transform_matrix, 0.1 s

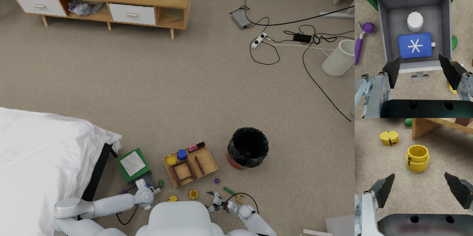R 275 -174 53, 39 77 -50, 89 -45 0, 85. L 321 213 139, 29 12 -95, 38 -93 0, 65. Camera 46 -5 1562, 50 0 -87, -3 -100 -1
right matrix: 0.226 0.891 0.393 0.275 0.446 -0.453 0.772 -0.174 0.866 0.001 -0.500 0.053; gripper: 0.085
left matrix: 0.878 0.376 0.295 0.321 0.356 -0.926 0.121 0.213 0.319 -0.002 -0.948 0.139; gripper: 0.065

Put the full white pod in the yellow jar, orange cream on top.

right matrix: 0.226 0.891 0.394 0.275 0.446 -0.454 0.771 -0.174 0.866 0.001 -0.500 0.053; gripper: 0.086
left matrix: 0.892 0.360 0.273 0.347 0.341 -0.933 0.115 0.230 0.296 -0.009 -0.955 0.140; gripper: 0.066
